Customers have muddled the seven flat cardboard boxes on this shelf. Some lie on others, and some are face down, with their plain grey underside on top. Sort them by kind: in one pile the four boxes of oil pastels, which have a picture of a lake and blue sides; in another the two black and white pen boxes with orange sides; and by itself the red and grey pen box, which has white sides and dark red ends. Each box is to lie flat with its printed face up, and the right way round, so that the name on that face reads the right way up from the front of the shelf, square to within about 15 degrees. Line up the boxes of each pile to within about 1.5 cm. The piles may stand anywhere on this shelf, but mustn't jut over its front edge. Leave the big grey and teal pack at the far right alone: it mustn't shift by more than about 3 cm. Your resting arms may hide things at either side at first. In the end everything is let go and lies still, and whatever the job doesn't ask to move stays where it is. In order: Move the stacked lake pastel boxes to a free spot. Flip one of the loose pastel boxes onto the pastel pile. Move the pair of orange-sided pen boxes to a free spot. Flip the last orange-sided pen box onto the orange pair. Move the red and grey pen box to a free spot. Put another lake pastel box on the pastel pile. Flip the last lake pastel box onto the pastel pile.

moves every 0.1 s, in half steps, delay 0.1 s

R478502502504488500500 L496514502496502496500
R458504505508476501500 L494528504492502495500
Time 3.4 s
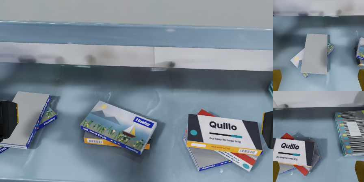C546 R572594321500555583600502499093 L435590328505555584600499495093

R434506507512462501500 L491546511487504491500
R417500510518452499500 L491560517485506489500
R409494513522448496500 L490566523483508489500
R409492515526448494500 L490562529483510491500
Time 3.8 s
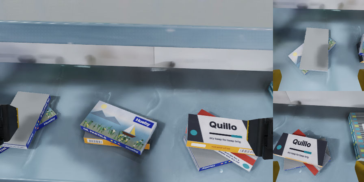C546 R563597322485554583599504515093 L433596329507560579600494496093

R411492519526450494500 L493550539488510499500
R415492521526454494500 L495544544490510507500
R418492524523460492500 L498538548493508511500
R422494528521466490500 L492532549493502513500
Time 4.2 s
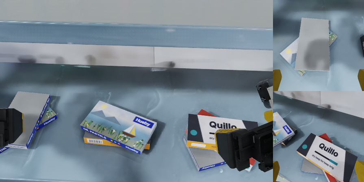C546 R548600325461549578589500545093 L433605334513567573599491491093

R446490528519480490500 L487524539495498508500
R452492534517486491500 L489522537495496508500
R449498542513486491500 L491522537495496510500
R443506541509482491500 L495520537495498508500
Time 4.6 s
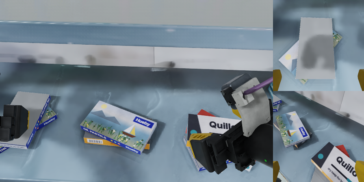C546 R536601327449547572579492561093 L432609339511571569599495489093

R439512545507482489500 L494520533497496508500
R437510547507484489500 L492520531497494508500
R433508545507482489500 L494518531497496508500
R431508545505482490500 L494514529499496508500
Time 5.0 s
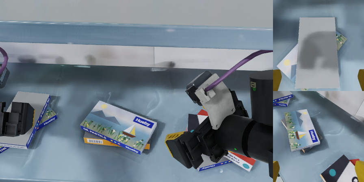C546 R525606332442553562569490572093 L433612344509575566599499488093

R429504548505482492500 L494514529499496508500
R429494546508482493500 L496514526498496506500
R425484548508482493500 L498514524498498506500
R422478550508480495500 L496516524498496506500
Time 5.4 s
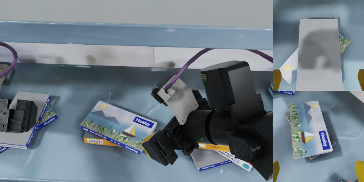C546 R514615337441563550560493580093 L433614347506576564599502488093

R420478550508480497500 L498516522498498506500
R420492550504480498500 L498518520
R423496544502480498500 L497520516
R435490537502482500500 L497518514
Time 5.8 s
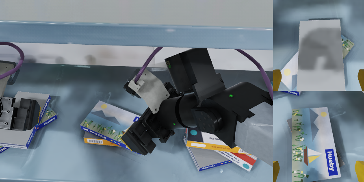C546 R503619344440569541552494585093 L433616349504577563599504488093

R442488529502484504500 L499520514500498502500
R448486522502484506500 L501522514498498502500
R455486516504486506500 L501520512
R461488513504488506500 L501522510496498498500
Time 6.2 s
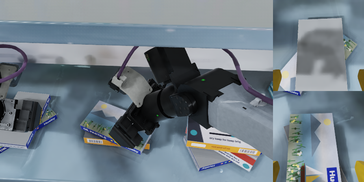C546 R497622348441572535547496588093 L433619350504578563599505488093

R467490509507490508500 L499520508
R469488510507490508500 L500522506496498498500
R473486508507490510500 L500518506
R474490506505492508500 L498512506
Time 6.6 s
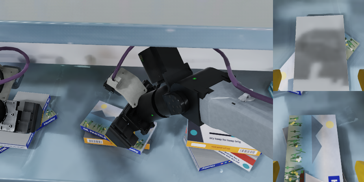C546 R495624349440573533546497589093 L433621350504579561599504488093

R478494504504492506500 L500510506
R480500504502492504500 L500508506
R480504502500492504500 L500508506
R480502502500492504500 L500508506
